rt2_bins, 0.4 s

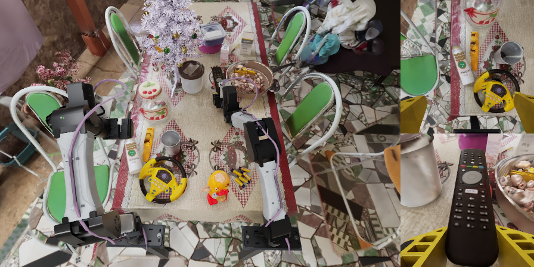R 645 -84 69, 90 17 -41, 20 -98 2, 47. L 269 296 311, 46 -1 -89, 3 -100 2, 94. Camera -138 -4 945, 53 2 -85, 2 -100 -1

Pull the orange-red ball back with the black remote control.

0 84 123 126 128 128 128 247 128 128 128 128 128 128 0
